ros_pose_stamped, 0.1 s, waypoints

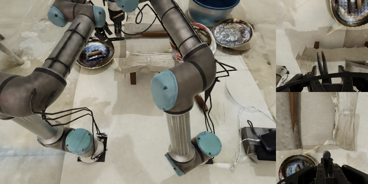R 529 142 371, -1 2 -100, -100 -3 1, 16. L 530 195 363, 1 -50 -87, 100 2 -1, 61. Camera -175 19 986, 50 2 -87, 2 -100 -1
right_pose: {position: {x: 0.5291, y: 0.1420, z: 0.3711}, orientation: {x: -0.716, y: 0.698, z: 0.011, w: 0.007}}
right_gripper: {position: 0.0156}
left_pose: {position: {x: 0.5297, y: 0.1946, z: 0.3628}, orientation: {x: 0.675, y: 0.691, z: -0.183, w: 0.183}}
left_gripper: {position: 0.0615}

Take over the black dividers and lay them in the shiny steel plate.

right_pose: {position: {x: 0.5293, y: 0.1421, z: 0.3716}, orientation: {x: -0.715, y: 0.699, z: 0.008, w: 0.008}}
right_gripper: {position: 0.0000}
left_pose: {position: {x: 0.5297, y: 0.1945, z: 0.3632}, orientation: {x: 0.675, y: 0.690, z: -0.182, w: 0.187}}
left_gripper: {position: 0.0574}
